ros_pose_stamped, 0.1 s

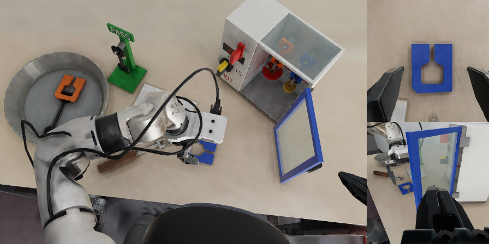R 218 -216 159, 51 86 -10, 86 -51 -1, 0. L 260 33 37, -5 -46 -89, -100 7 2, 68. Camera 72 32 681, 34 7 -94, 19 -98 0
right_pose: {position: {x: 0.2181, y: -0.2161, z: 0.1590}, orientation: {x: -0.647, y: -0.363, z: -0.581, w: 0.335}}
right_gripper: {position: 0.0000}
left_pose: {position: {x: 0.2601, y: 0.0330, z: 0.0370}, orientation: {x: 0.665, y: -0.708, z: 0.156, w: 0.179}}
left_gripper: {position: 0.0684}

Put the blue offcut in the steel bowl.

right_pose: {position: {x: 0.2181, y: -0.2159, z: 0.1589}, orientation: {x: -0.647, y: -0.363, z: -0.581, w: 0.336}}
left_pose: {position: {x: 0.2600, y: 0.0329, z: 0.0247}, orientation: {x: 0.666, y: -0.705, z: 0.159, w: 0.182}}
left_gripper: {position: 0.0695}
